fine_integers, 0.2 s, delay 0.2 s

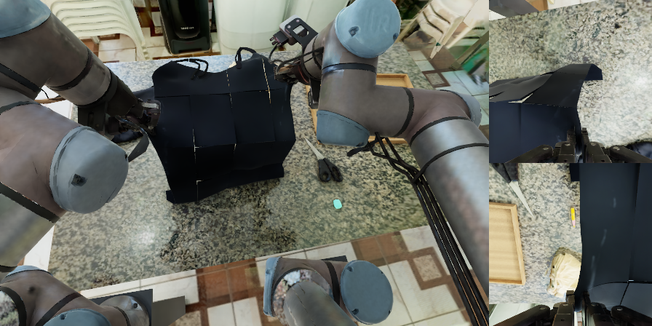R 490 -219 329, 56 0 -83, 1 100 0, 11. L 384 131 317, 15 -24 -96, 6 97 -24, 9. Camera 51 4 777, 44 -13 -89, -16 -98 7
49012,-21900,32941,106,25510,-18,1063,38394,13126,31716,617,29621,-3612,907

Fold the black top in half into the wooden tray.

50057,-24126,35871,274,25128,-19,0,40120,11245,34044,931,29140,-4548,0
